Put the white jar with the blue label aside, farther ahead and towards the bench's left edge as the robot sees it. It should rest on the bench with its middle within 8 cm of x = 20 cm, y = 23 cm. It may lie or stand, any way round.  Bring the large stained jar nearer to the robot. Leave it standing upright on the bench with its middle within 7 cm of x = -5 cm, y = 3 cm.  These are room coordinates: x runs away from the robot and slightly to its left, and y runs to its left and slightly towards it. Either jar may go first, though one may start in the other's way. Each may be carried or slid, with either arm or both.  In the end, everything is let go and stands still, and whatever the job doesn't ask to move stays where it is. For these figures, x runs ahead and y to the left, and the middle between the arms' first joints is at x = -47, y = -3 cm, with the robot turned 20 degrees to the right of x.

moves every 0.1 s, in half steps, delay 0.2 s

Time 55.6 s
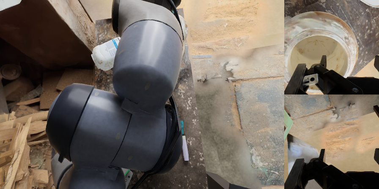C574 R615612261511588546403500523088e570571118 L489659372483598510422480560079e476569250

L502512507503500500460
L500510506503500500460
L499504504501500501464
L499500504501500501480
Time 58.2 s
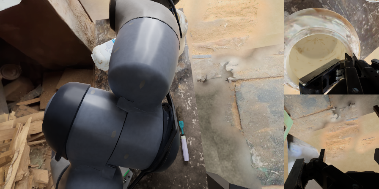C574 R615612261511588546403500523088e570571118 L489656375484598514423479560005e474568251

L502492491
L504500496
L503504497
L500506500
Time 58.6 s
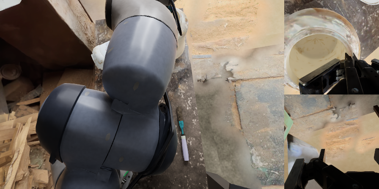C574 R615612261511588546403500523088e570571118 L489653374484598512423480560005e473567250

L497506500
L496506502
L496506502
L496504502
L497502503
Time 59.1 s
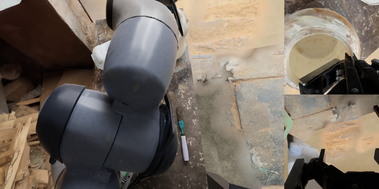C574 R615612261511588546403500523088e570571118 L489654373484598512423480560005e473567250

L499502504
L502502504
L502502504
L492502476
L484500450
L471500405
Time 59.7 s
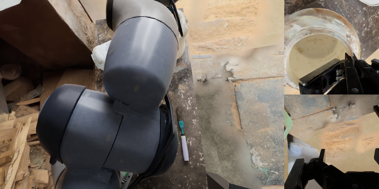C574 R615612261511588546403500523088e570571118 L489654373483598512423480560005e473566249

L466496366
L463494333498500490495
L464494315497502486495
L467498306495504482495
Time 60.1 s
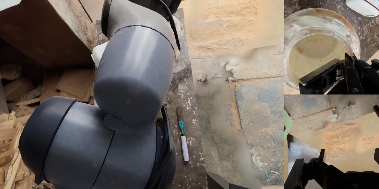C574 R615612261511588546403500523088e570571118 L483654364477596514424473558005e469561242

L474502304495506479495
L479500307495506476495
L484494311496506475495
L483486318496506478495
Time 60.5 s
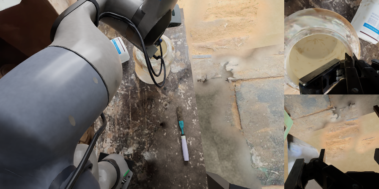C574 R615612261511588546403500523088e570571118 L473655340473595514424470557005e445548230

L476478328499504480495
L475488368501502484495
L476502402504502487495
L485510443505500491495
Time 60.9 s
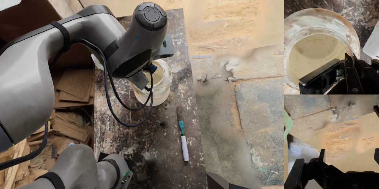C574 R615612261511588546403500523088e570571118 L470658315479597511423477560005e414548222

L493512472505500494495
L501500493507500495495
L504490504508500497495
L504490504506500497495
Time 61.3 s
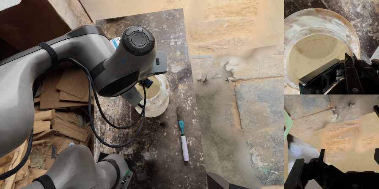C574 R615612261511588546403500523088e570571118 L467661304482598510423480560005e403551217

L504490504506500497495
L504490504506500497535
L504490504506500497535
L502490504506498497535
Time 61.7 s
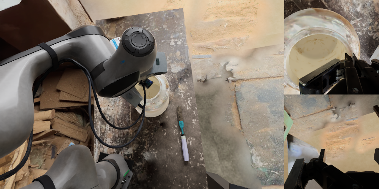C574 R615612261511588546403500523088e570571118 L467661304482598510423480560005e403551217

L499492501504498498523
L497496497503500500510
L498500496
L498500496
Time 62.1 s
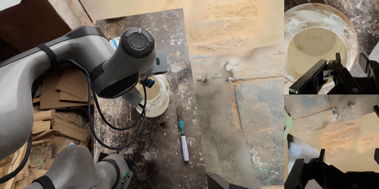C574 R615612261511588546403500523088e570571118 L468660305483598513422479560040e403550215

hold
hold
hold
hold
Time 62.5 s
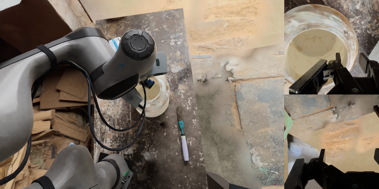C574 R615612261511588546403500523088e570571118 L467660305483598513423478560040e403550215

hold
L504470496497500500507
L510440493499498501507
L512404490499498501524
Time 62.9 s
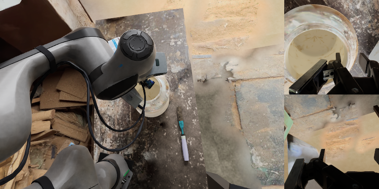C574 R615612261511588546403500523088e570571118 L468660305484598514423479560040e402551214

L514380488497498500518
L512382487496498499534
L509394487493500499521
L508420488493500499524
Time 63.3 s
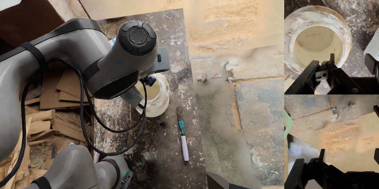C574 R615612261511588546403500523088e570571118 L469648305483597516423477559062e398552212

L508442488490502499512
L509466490489502500507
L509482490490504502500
L509492490490504502500
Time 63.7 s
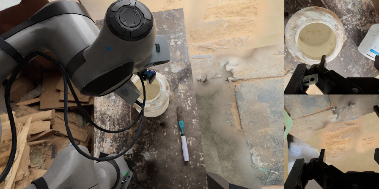C574 R615612261511588546403500523088e570571118 L469636304484597517421477557088e395554209

L511496488490504502500
L508496488490504502500
L508496488490504502500
L508496494493502502500
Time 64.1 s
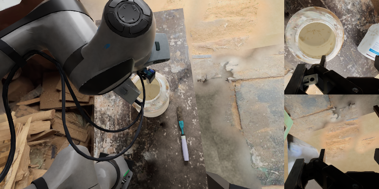C574 R615612261511588546403500523088e570571118 L469634304484597516421477558088e395554209

L507498498
L506500503
L502504504
L502504504
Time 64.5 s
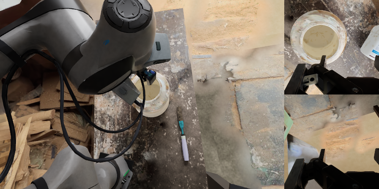C574 R615612261511588546403500523088e570571118 L470634303484598513422480559088e396554209

L500502503
hold
hold
hold
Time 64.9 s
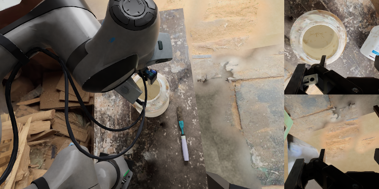C574 R615612261511588546403500523088e570571118 L470634303483598513422479559088e397553210

hold
hold
hold
hold
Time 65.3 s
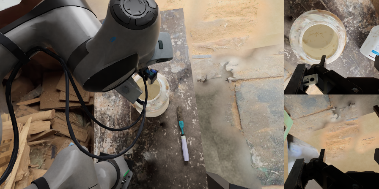C574 R615612261511588546403500523088e570571118 L470634303483598513422478559088e398553210

hold
hold
hold
hold
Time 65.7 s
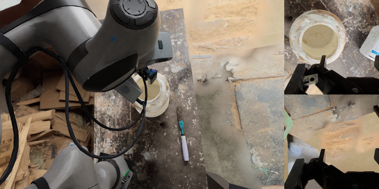C574 R615612261511588546403500523088e570571118 L470634303483598513422478559088e398553210

hold
hold
hold
hold
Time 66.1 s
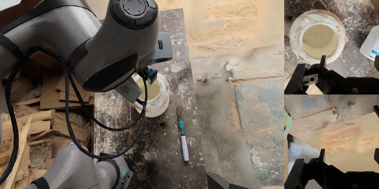C574 R615612261511588546403500523088e570571118 L470634303483598513422478559088e398553210

done
